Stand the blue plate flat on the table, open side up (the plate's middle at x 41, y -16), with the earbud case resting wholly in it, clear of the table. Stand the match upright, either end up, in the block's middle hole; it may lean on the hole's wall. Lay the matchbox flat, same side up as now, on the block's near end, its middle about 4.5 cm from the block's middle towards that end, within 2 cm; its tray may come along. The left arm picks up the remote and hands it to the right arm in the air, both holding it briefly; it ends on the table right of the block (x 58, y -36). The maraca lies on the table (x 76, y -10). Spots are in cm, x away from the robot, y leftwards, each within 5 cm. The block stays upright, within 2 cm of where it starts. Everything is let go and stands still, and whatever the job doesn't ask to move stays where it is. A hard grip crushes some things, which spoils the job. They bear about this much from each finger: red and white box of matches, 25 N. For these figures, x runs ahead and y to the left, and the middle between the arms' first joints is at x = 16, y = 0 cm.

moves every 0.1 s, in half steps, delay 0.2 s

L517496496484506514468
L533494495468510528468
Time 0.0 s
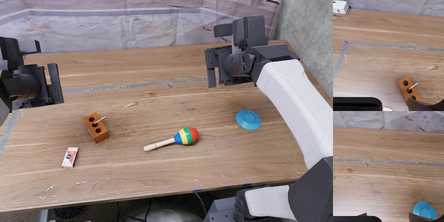C551 R543626377487567573598499518074 L419628358486568572598499519074

L566510506450526541482
L580548508434536551500
L573584500421542559500
L557592494420544565500
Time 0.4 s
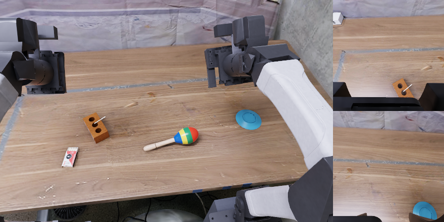C551 R543626377487567573598499518074 L429621364487570570599511508042

L544586492425546570500
L537574497433550573500
L538576503439554574500
L541580512443556573500
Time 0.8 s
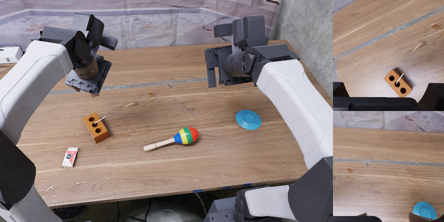C551 R543626377487567573598499518074 L444632369481584551591535476041

L536596517448552567500
L529606520453548560500
L495606507461534549500
L468598497466522538500
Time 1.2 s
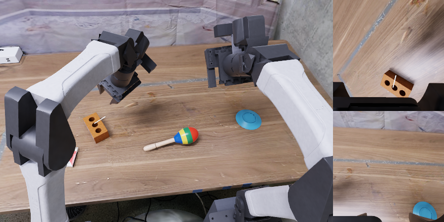C551 R543626377487567573598499518074 L455645374468586539567550444041

L455576491476512527500
L455568491481506521500
L462556495484502516500
L473546494486502512500
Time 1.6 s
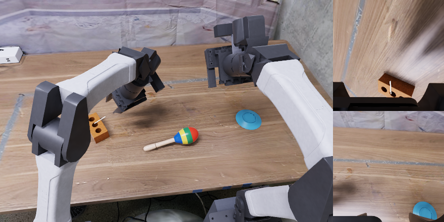C551 R543626377487567573598499518074 L455655375460586533552550431041

L481540493488502512500
L485538490488502512500
L484538488486502512500
L484538486486502512500
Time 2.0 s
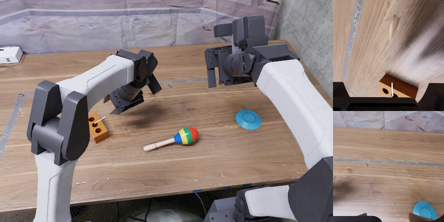C551 R543626377487567573598499518074 L452657376459585532551551431041

L486534486486502510500
L489520490491500507500
L494504497
L496496499
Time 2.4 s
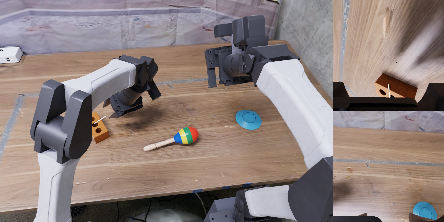C551 R543626377487567573598499518074 L451662374456585528548549428041

L498494500
L498496500
L500496500
L500496500
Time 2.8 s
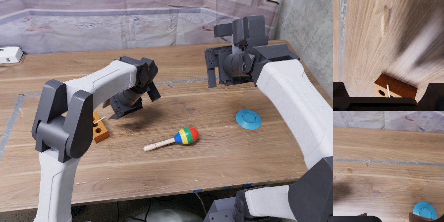C551 R543626377487567573598499518074 L450662374455585527548549427041

L500496500
L500496500
L500496500
L500496500
L500496500
L502496500
L502496500
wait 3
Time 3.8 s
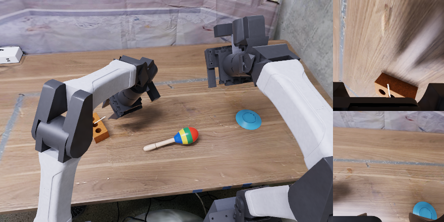C551 R543626377487567573598499518074 L450662374455585527548549427041

L499514506502504498500
L497528510502506498500
L497528510500506498500
L495536509500506498500
L496538512502506498500
L497542510502506498500
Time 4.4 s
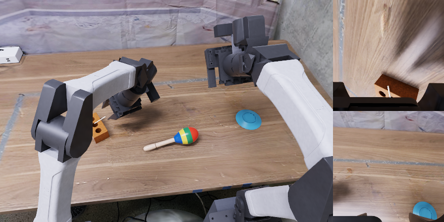C551 R543626377487567573598499518074 L449663374455585528547549426041

L499540508
L497536508
L497536508
L493540503
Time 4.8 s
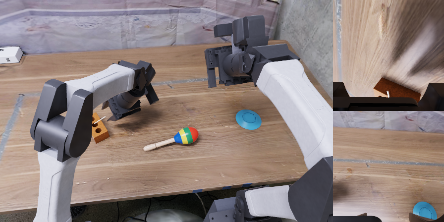C551 R543626377487567573598499518074 L449666375455585529546549426041

L493540503498500498500
L496534501
L500530502
L502526500
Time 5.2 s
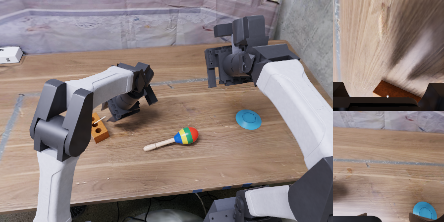C551 R543626377487567573598499518074 L447668376455585529546550426041

L504524501
L504524501
L504524501
L502522498
L503516496
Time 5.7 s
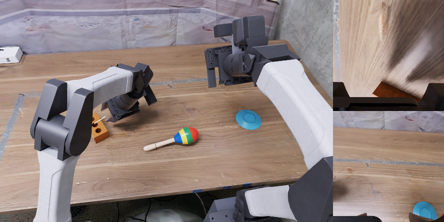C551 R543626377487567573598499518074 L447669376455585529546550426041

L502510498
hold
hold
hold
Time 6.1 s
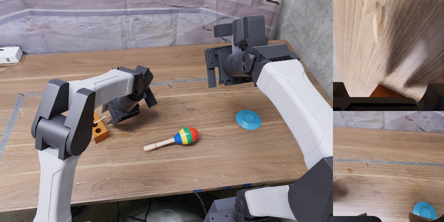C551 R543626377487567573598499518074 L447672376456585529546549426041

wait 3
L492498499
L486498498500496500500
L482498499
L481496503502494500500
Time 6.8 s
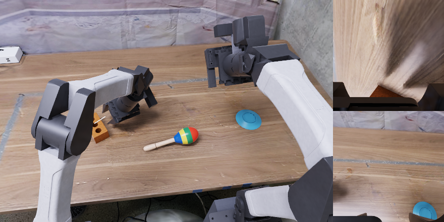C551 R543626377487567573598499518074 L448672376457585529546549426041

L483494504502494500500
L489494504
L495492503
L499492504
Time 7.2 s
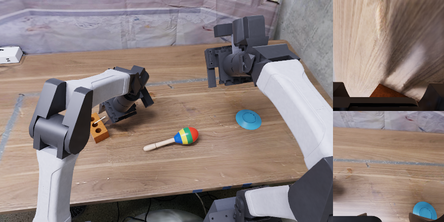C551 R543626377487567573598499518074 L444673376455585527548548427041

L501494504
L501494504
L501492504
L502494502
L502494502
L501494504
L501494504
L501494504
L501494504
L502494502
L500494502
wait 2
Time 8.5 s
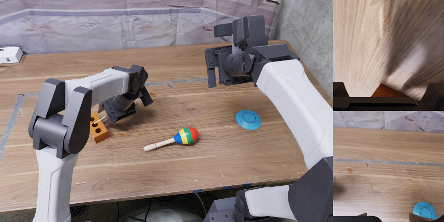C551 R543626377487567573598499518074 L444672376456585527548548427041

L498498500500500500495
L498498498500500500495
L498498498500500500490
L498498498500500500490
L498498498500500500490
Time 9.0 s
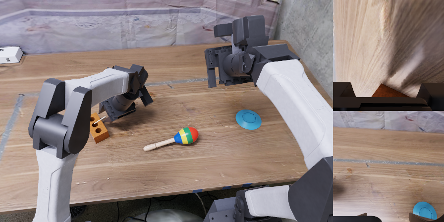C551 R543626377487567573598499518074 L444672377456585527548549427033

L498498498500500500490
L498498498500500500490
L498498498500500500493
L498498498500500500495
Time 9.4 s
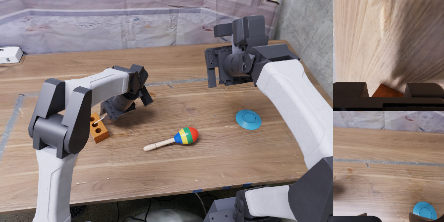C551 R543626377487567573598499518074 L444672377456585527548549427010

L500498498500500500494
L500500498
hold
hold
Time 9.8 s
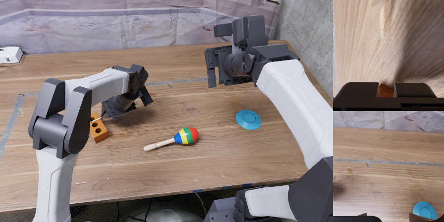C551 R543626377487567573598499518074 L444672377456585527548549427000

L502456502513500496500
L503414507523498491500
L510396514535496483500
L517394519540492475500
L518418515544484464500
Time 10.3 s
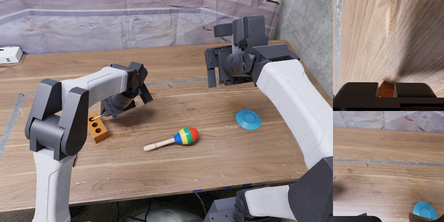C551 R543626377487567573598499518074 L444670377456585529549550428001

L520442513548476450500
L514456500554472437500
L510456489561468430500
L511454483568470423500
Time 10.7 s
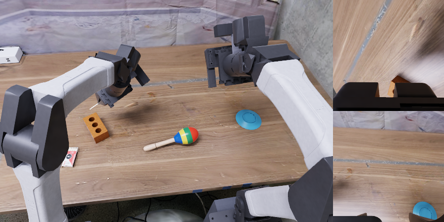C551 R543626377487567573598499518074 L445653378467582546563556446001

L516450488572472420500
L518458490572478420500
L517464492572482420500
L513480482568486425500
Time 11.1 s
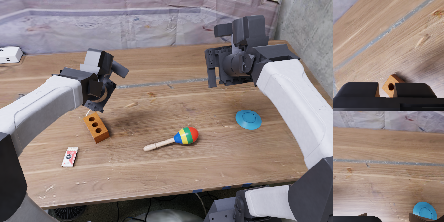C551 R543626377487567573598499518074 L442648370480576562584546471001

L508490473563490430500
L504496470553494439500
L502498470548496448500
L503494478540498461500
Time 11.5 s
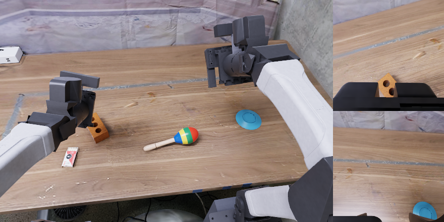C551 R543626377487567573598499518074 L439648362493559580598520493001

L503494480532500472500
L508486497523504483500
L509484505516504488500
L512484512511506492500
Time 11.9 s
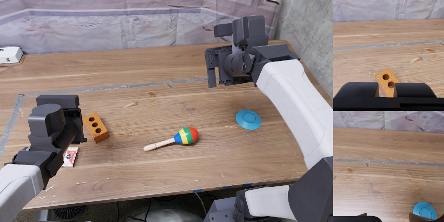C551 R543626377487567573598499518074 L436652354498545589600501501001

L511490508509504495500
L509494505507504495500
L507496505505504497500
L508498503
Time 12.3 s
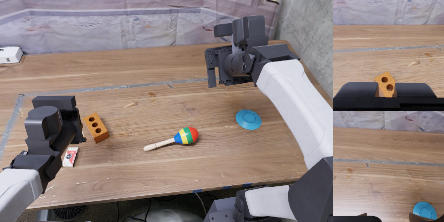C551 R543626377487567573598499518074 L437650354500541591600498501001

L504498503
hold
hold
hold
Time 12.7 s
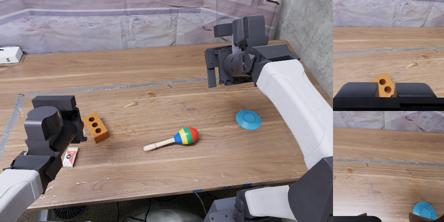C551 R543626377487567573598499518074 L438649355502539592600496499001

hold
L500478530518498499500
L501452561536498499500
L503454579543498498500
L504464585542498500500
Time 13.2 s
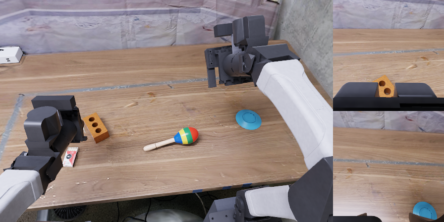C551 R543626377487567573598499518074 L438649355503538593600496499001

L505484576535498499500
L504496567528498500500
L503512549520498501500
L503524533514498500500
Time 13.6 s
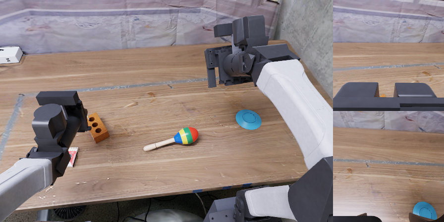C551 R543626377487567573598499518074 L438648368503522597600495498001

L502526516508498501500
L503526508
L501516506504498501500
L501516504
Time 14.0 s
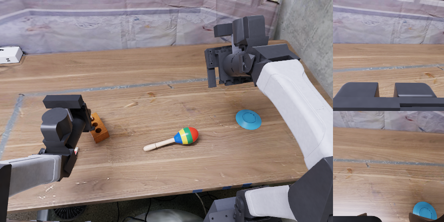C551 R543626377487567573598499518074 L438654371503519598600495498001

L501510504
L501508504
L501506504
L501506504
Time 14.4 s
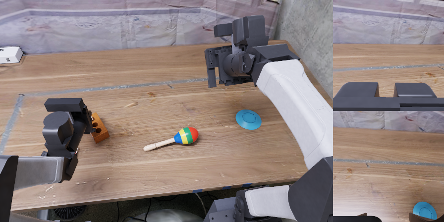C551 R543626377487567573598499518074 L438656372503517599600495498001

L502510502
L502510502
L502510502
L500504502
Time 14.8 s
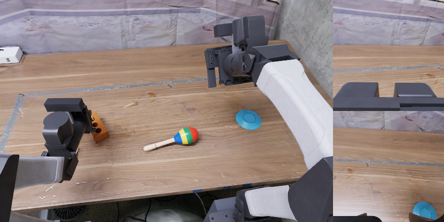C551 R543626377487567573598499518074 L439655372503516599600495498001

L500500502
hold
hold
hold
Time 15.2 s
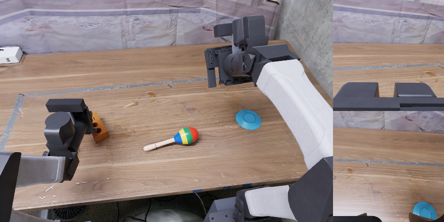C551 R543626377487567573598499518074 L439657372502517598600496499001

hold
L500504502498500500500
L500510500496500499500
L500516500494500501500
L500520500492500501500
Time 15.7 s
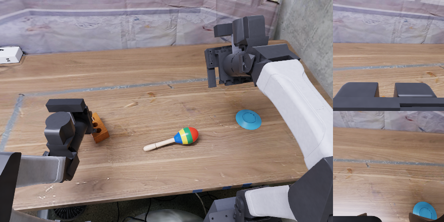C551 R543626377487567573598499518074 L439657372502518598600496499001

L500522500492500501500
L500522500492502501500
L502524500492502501500
L502522500492502501500
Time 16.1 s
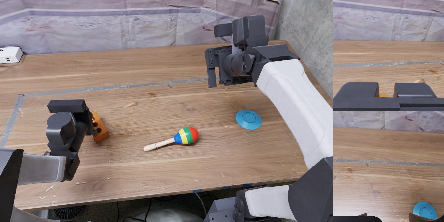C551 R543626377487567573598499518074 L439659372501520598600496499001

L502522500492502501500
L502520500494502501500
L502520500494502501500
L502520500494502501500
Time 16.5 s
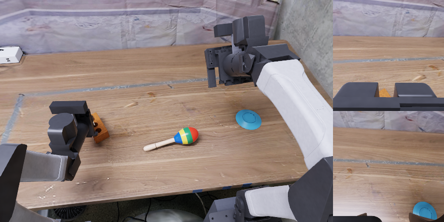C551 R543626377487567573598499518074 L438663371501523597600496500001

L502518500494502499500
L502516502494502499500
L502512502
L502506502
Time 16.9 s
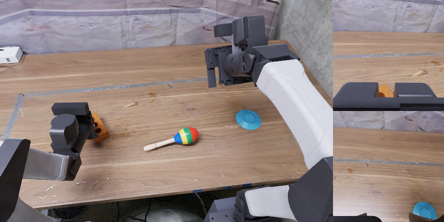C551 R543626377487567573598499518074 L438666371501527596600496500001

L501500504
L501498504
L501498504
L501498504
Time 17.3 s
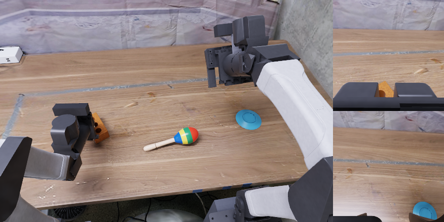C551 R543626377487567573598499518074 L438667371501528596600496500001

L501498504
L501498504
L501498504
L501498504
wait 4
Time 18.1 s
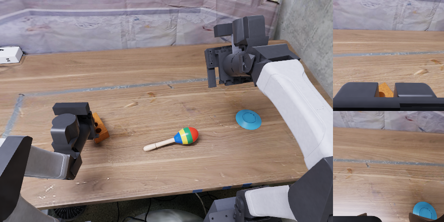C551 R543626377487567573598499518074 L439667371502528596600496500001

hold
hold
hold
R494504487494474487481 L500500498500500502531
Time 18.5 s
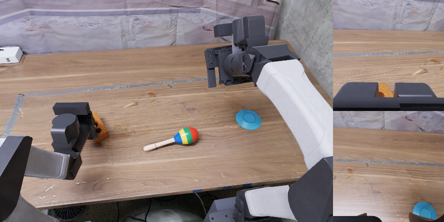C551 R543626377487567573598499518074 L439667371502528596600496499001

R488506474485450476481 L500500498500498502531
R481524465477426466492 L498480484498500502519
R475548460467410465508 L497460467496498501500
R472574456460400466500 L498446461492500501500
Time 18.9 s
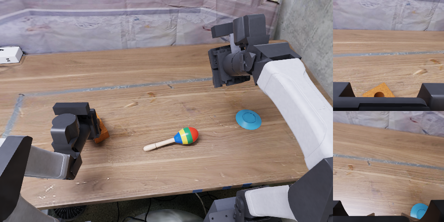C551 R543625377484568571596493529051 L439667371502528596600496499033

R473586450458394470500 L501446464488502502500
R473578452462390480500 L494470455471502504500
R470566455469388489500 L493490440459504504500
R472560459475388502500 L485492423450506507500
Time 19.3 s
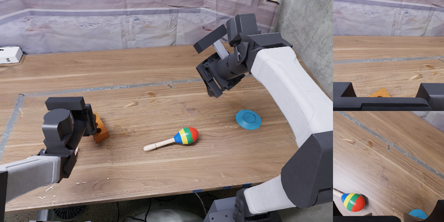C551 R540631374471580553576486563055 L439657368502527596600496499032

R471560461480388511500 L476490412444506508500
R467564461486392524500 L467492406438506509500
R463566462491394535500 L464494402432508508500
R461574462492412543500 L458516401428508508500
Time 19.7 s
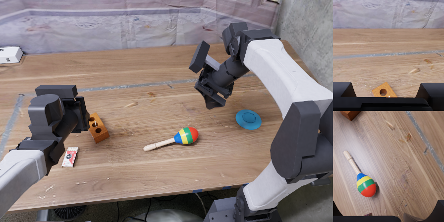C551 R535642370452586519527494596055 L436648362502543590600496499032

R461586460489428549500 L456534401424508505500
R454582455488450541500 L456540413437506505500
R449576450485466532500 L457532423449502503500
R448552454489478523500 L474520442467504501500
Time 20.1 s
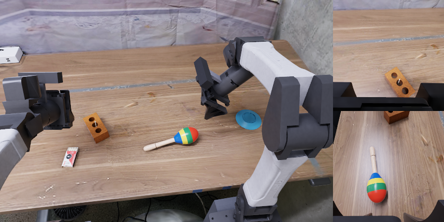C551 R532651368437578496490497599055 L429643355500562579600499500032

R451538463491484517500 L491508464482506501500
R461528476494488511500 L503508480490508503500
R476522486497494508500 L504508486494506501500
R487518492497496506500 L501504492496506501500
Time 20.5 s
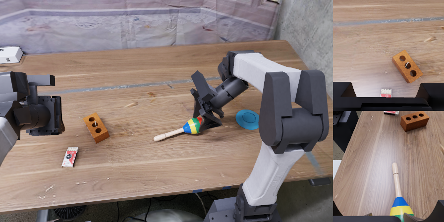C551 R526660361430570482477502597055 L423646347499576565600499502032

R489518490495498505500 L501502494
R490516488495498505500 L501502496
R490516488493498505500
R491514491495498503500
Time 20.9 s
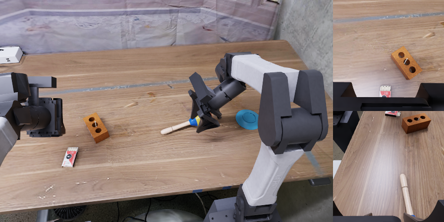C551 R524660361430569482476501597055 L423647345501578563600499500032

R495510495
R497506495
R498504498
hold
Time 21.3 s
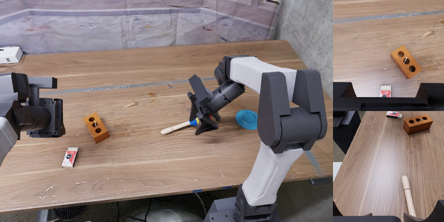C551 R523662360429567480475502597055 L423647345501578563600500499032

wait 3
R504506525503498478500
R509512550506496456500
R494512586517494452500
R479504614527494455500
